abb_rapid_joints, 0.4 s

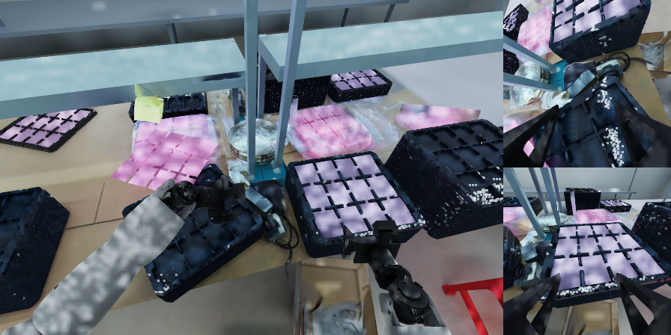R joints 31 -4 -4 127 -3 -27 1, 443 -253 202, 93 0 -36, 1 -100 3, 90. L joints 12 41 -30 -108 -11 23 52, 543 112 195, 37 -60 -71, -92 -13 -37, 89. Torso joints -214. Base. Head 0 50. Camera 159 60 809, 65 0 -76, 0 -100 0
T_ROB_R: MoveAbsJ [31.2,-4.4,-3.5,126.8,-3.4,-27.1,1.2], vmax, fine, tool0;
T_ROB_R: g_MoveTo 89.6;
T_ROB_L: MoveAbsJ [12.3,41.0,-29.7,-107.7,-11.3,22.9,51.9], vmax, fine, tool0;
T_ROB_L: g_MoveTo 89.3;
Set_torso [-214.1];
Set_base [0.0,0.0,0.0];
Set_head [0.0,50.0];

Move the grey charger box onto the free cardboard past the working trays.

T_ROB_R: g_MoveTo 89.3;
T_ROB_L: MoveAbsJ [22.3,40.6,-37.1,-101.8,-15.0,16.7,61.3], vmax, fine, tool0;
Set_base [-0.2,0.2,0.0];
